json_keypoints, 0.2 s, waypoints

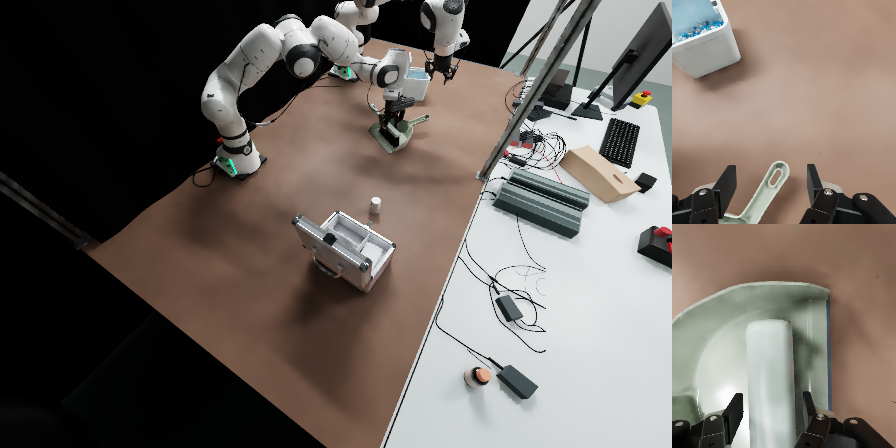R 491 27 59, 13 -9 -99, -56 -83 0, 55. L 615 207 263, 0 44 -90, 100 -2 -1, 63. Camera 860 -1142 870, -30 51 -81, 86 51 1
{"right": {"points": [475.1, 37.3, 177.2, 511.5, 57.9, 58.6, 469.7, -4.4, 58.7]}, "left": {"points": [615.6, 155.1, 371.4, 656.5, 206.8, 262.9, 573.6, 208.1, 263.9]}}

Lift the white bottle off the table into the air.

{"right": {"points": [475.0, 37.3, 183.2, 513.6, 61.2, 64.7, 467.4, -7.5, 64.7]}, "left": {"points": [615.5, 154.9, 371.3, 656.3, 206.9, 263.0, 573.5, 208.1, 264.0]}}
